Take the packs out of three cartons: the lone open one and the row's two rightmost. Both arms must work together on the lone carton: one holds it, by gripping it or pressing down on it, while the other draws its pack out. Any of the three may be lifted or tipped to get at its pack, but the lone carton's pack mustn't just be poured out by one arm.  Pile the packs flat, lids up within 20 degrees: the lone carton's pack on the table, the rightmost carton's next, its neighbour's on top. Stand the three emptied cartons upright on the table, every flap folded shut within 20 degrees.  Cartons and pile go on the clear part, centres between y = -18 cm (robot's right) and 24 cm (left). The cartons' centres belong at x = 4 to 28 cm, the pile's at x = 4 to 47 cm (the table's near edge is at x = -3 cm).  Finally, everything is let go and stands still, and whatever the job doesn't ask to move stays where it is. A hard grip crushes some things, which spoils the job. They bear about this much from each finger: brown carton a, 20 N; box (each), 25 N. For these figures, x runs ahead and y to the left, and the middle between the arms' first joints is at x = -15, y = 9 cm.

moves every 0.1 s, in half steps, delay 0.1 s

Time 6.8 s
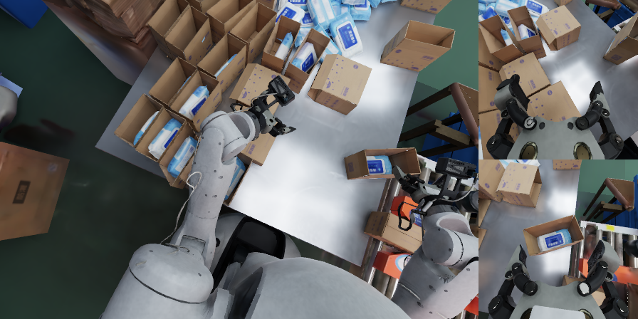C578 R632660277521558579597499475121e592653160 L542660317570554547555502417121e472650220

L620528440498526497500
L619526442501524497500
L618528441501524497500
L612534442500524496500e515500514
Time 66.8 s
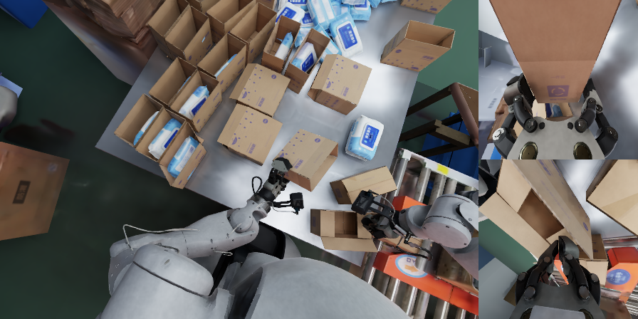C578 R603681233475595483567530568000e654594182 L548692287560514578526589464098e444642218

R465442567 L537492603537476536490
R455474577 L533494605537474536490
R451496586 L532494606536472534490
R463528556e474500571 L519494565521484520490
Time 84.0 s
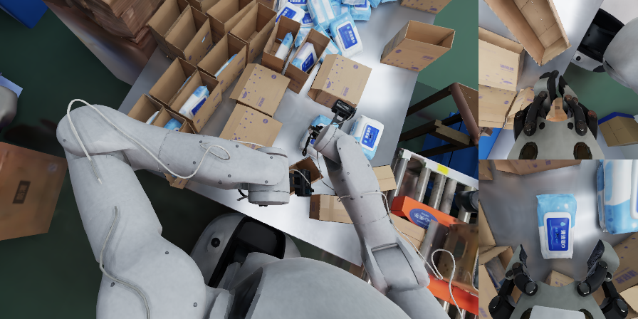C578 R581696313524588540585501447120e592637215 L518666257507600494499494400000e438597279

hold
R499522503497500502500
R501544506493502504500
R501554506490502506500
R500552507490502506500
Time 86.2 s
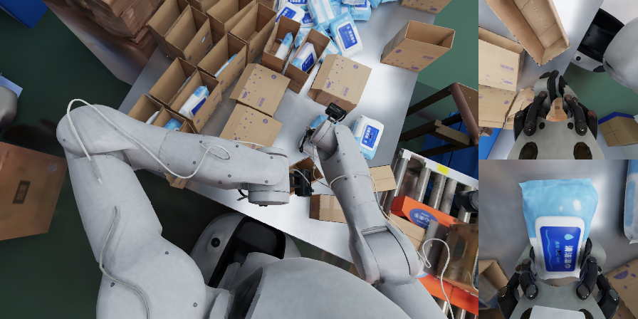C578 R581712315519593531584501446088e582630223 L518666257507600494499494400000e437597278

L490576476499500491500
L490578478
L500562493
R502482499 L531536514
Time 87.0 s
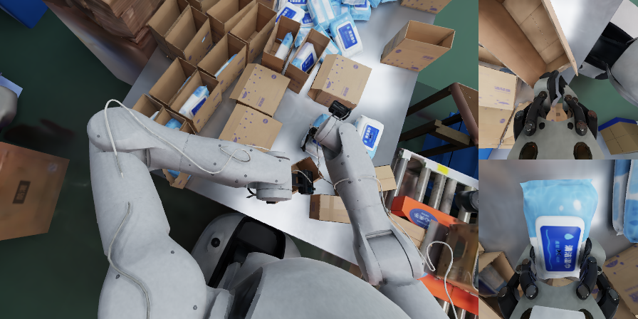C578 R581701314518594529584501445087e587632221 L528683260511599494500494400000e446603281

R522410506 L536532518
R541428506503496498490 L519522510
R557446506503494498490e530502492 L505508501
R580470502503494498490e530508485 L522466510e523476519
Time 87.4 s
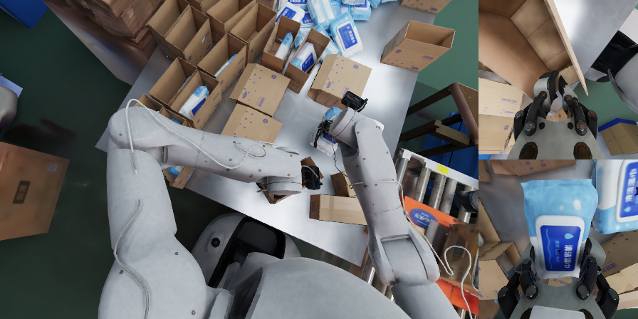C578 R588687314518594530585500448086e596632220 L533687263511599494500494400000e453604283

R585486499503494501490 L543428522e539460528
R596496498502494499490 L565426541
R599496500502494499490 L576442544
R599494500502494499490 L590468547
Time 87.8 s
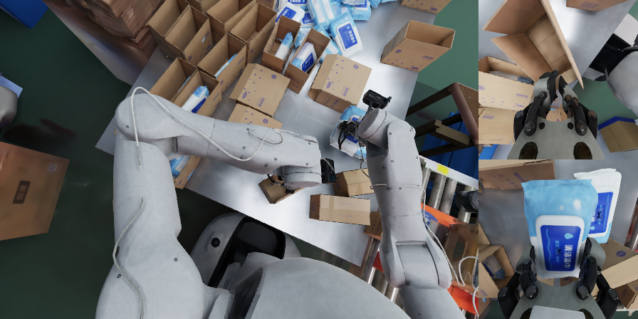C578 R605686313515594532588502453086e603633217 L543675268510599493499493400000e462599287

R599494500501496497490 L600484553e595480516
R585502499501496497490 L601494555e601476511
R568508502 L600496557
R540518502 L584512546
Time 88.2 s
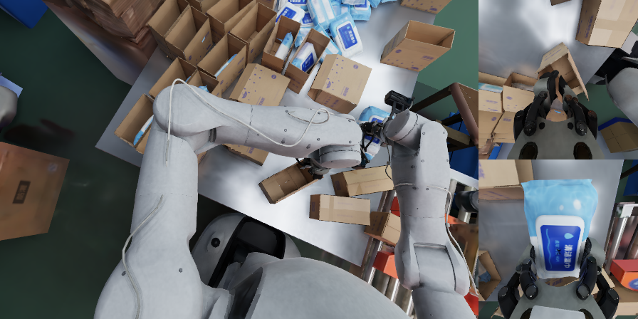C578 R621688313515593533590501456086e609632215 L564673279511599494499494400000e479597289

R522524501500498500490 L569526536
R507530500 L530540515e539502491
R503532501 L494550497e508504498
R498520501500500500536 L458532480
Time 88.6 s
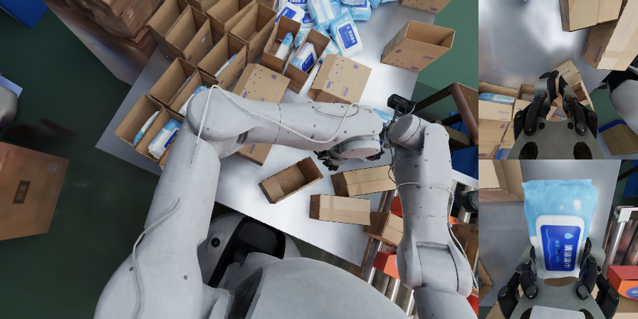C578 R625694313515593533590501457086e610631215 L571680283512599494499494400000e487597288

R497504502500500500536 L440510468
R499502498500500500529e511496498 L440512465
R500500500500500500510e512496497 L448520470
R507498500 L454530473
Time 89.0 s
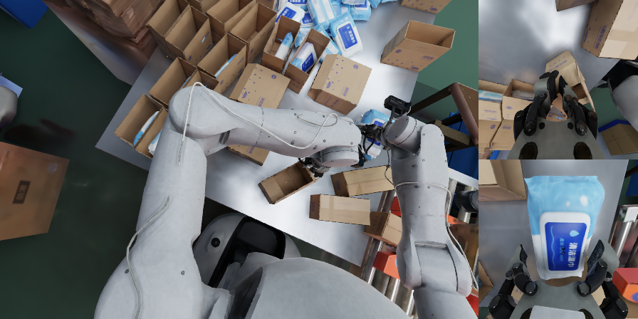C578 R624695313514593533590501457120e610631215 L560683277511599494500494400000e479598289

R504498502 L459536477
L475524485
L491508492
hold
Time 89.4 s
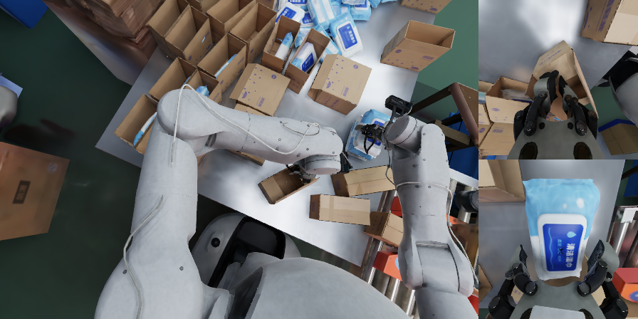C578 R624694314515593533590501457120e610631216 L555687275511599494499494400000e475600288

hold
hold
hold
R499478494503500498500 L490460506
R497454490507500496500 L475422512
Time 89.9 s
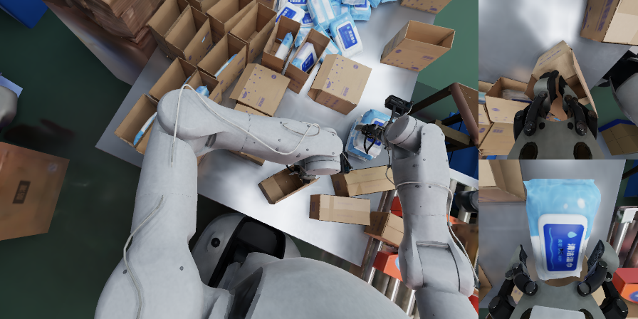C578 R624693313515593533590501457120e612632214 L554685274510599493499493400000e472598289

R498430485512498493500 L458422527503498501500
R500418479515498494500 L440444532
R509416467518494492500 L422474536500500504500
R519420457518492492500 L413494541499500505500
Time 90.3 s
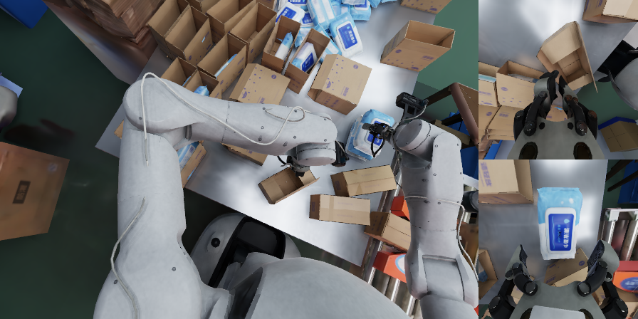C578 R623677310518588543591501459120e618634205 L542673280509599494499494400000e462592289

R534426443520490491500e567504420 L442528527
R543428438523488491500e571496408 L475554512
R549430432520488491500 L502544476
R546430432520488491500 L519522452e529506506
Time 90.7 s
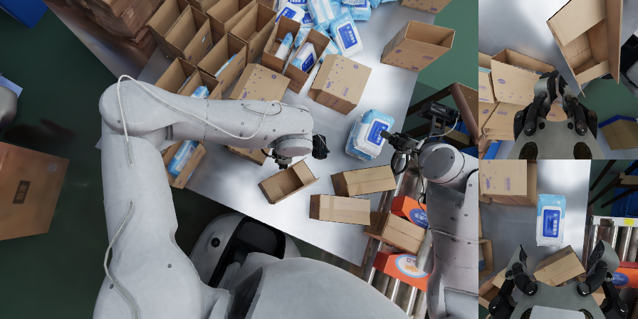C578 R630662298518580557594503467120e629634189 L535680283508600494501494400000e457592288

R544428433522488490500 L529516442e536506507
R543430431520486491500e548470396 L525518448
R529460458510492494500e536472435 L521526453
R518488483501500495500 L519534457
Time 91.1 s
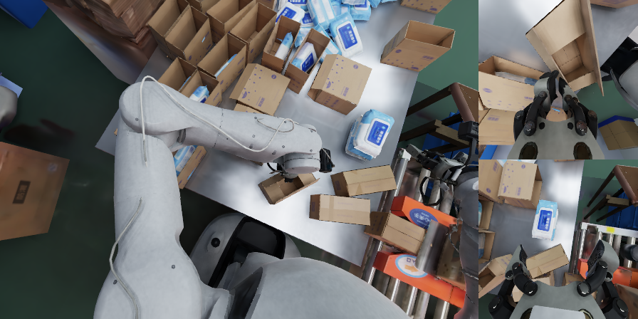C578 R638649287517570569597501476120e636632174 L541684273508600494500494400000e462595289

L510522473
L502508492
L507460489
L514418473
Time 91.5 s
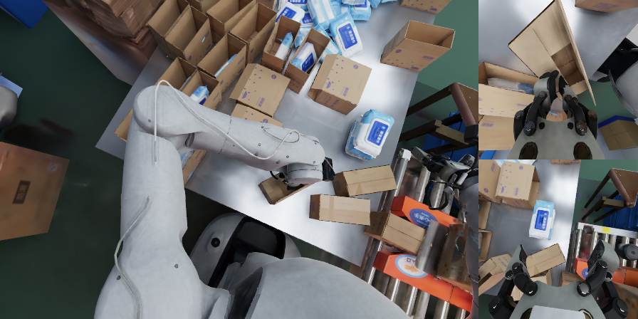C578 R638649287517571569597501475120e638630171 L542685268506600493501493400000e467596289

L536422447
Re513486495 L546450425
Re515484494 L540496421
R504498500 L533530437e561510497
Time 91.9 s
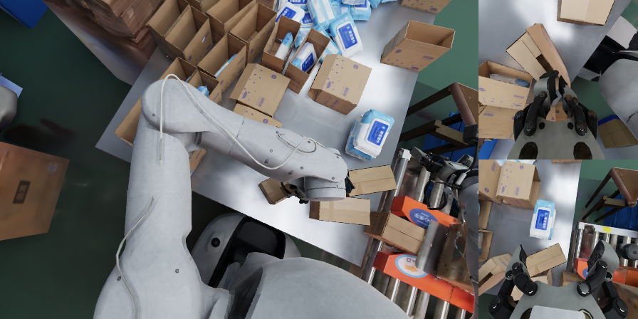C578 R637649287517571569597501475120e639630171 L550674256508599494500494400000e472594290

L504544484e525502499
L481538527
L471528554
L469522558
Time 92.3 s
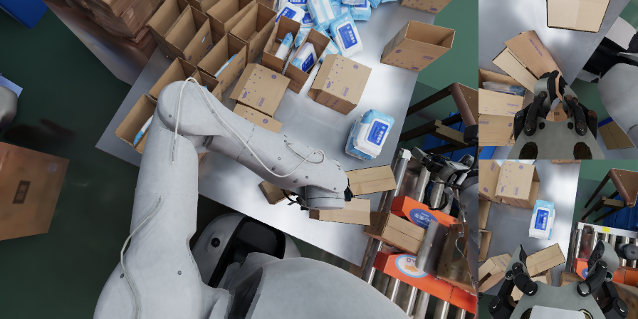C578 R637649287517571569597501476120e640629171 L549681257508599493499493400000e474595290

Re511486496 L471528554
Re511486496 L475536549
L483526526
L492510509
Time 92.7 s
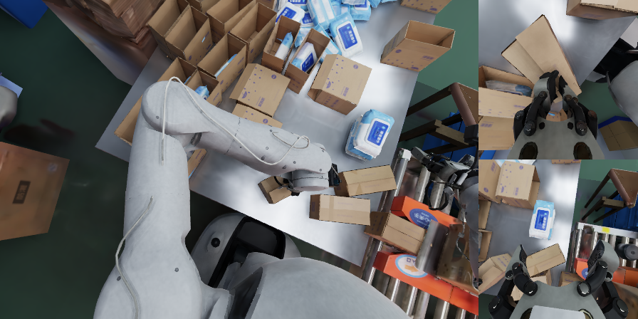C578 R638649287517571569597501476120e641627171 L544687266508600494500494400000e469594290

L500476500
L500448500
L496420509502500499518
L489406518502500499518
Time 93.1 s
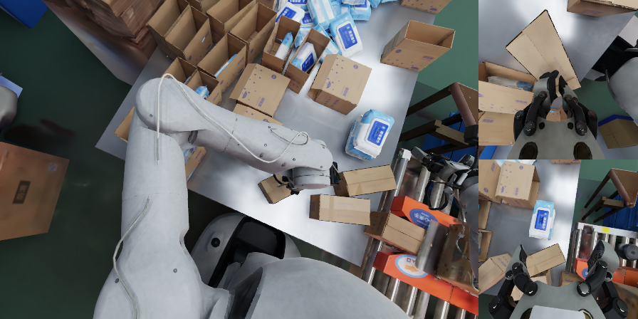C578 R637649287517571569597501476120e641627171 L543678266507600493500493400004e466591290

L477408536502500499540
L469414550502502499540
Re510490497 L460418558502500499540
Re510488497 L458420559502498499540
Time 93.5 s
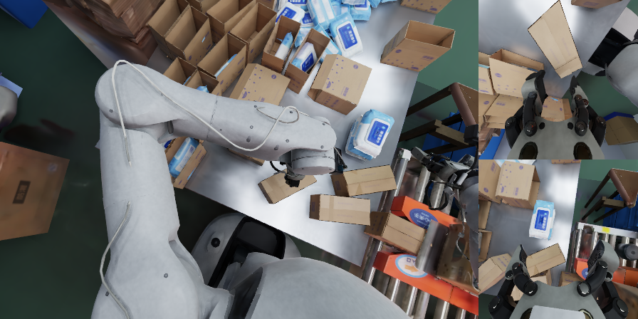C578 R637649287516571569597501476120e641627171 L536660274507600494499494400057e458582289

L475452537502498499540e467462491
L496484514501500497540e492478498
L498500501500502500533
L497500499498500501519
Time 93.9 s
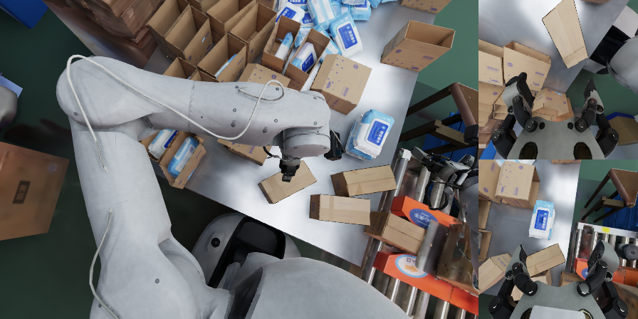C578 R638649287517571569597501476120e642626170 L533655279508600494499494400113e452577288

L499498498498500501507
hold
hold
hold
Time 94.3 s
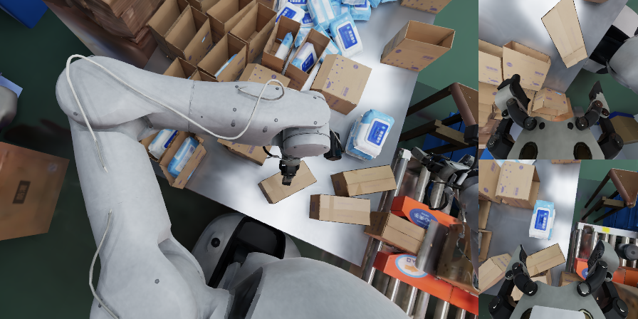C578 R638649287517571569597501476120e642626170 L533654279508600494499494400119e452577288

hold
hold
hold
hold
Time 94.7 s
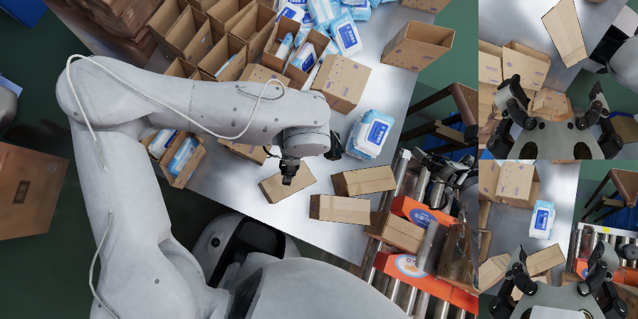C578 R638649287517571569597501476120e642625170 L533654279507600494499494400119e453577288

hold
hold
hold
hold
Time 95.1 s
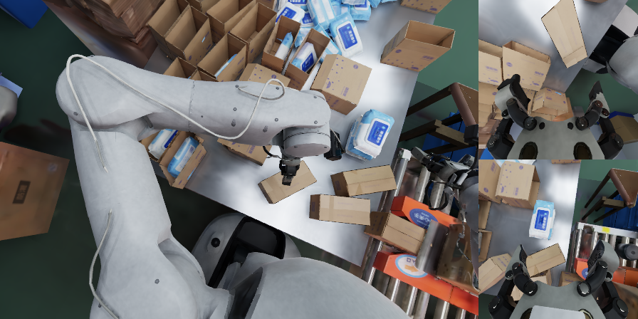C578 R638649287517571569597501476120e642625170 L533654279507600494499494400119e453577288

hold
hold
hold
hold
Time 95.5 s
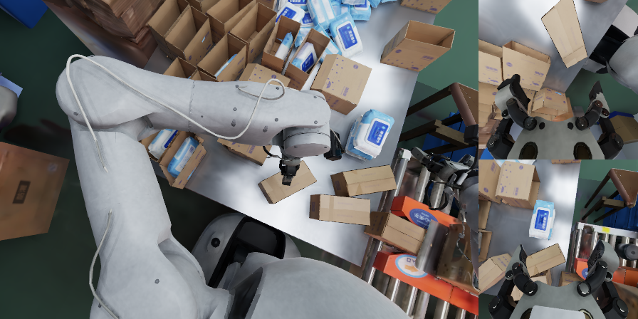C578 R638649287517571569597501476120e642625170 L533654279507600494499494400119e453577288

done
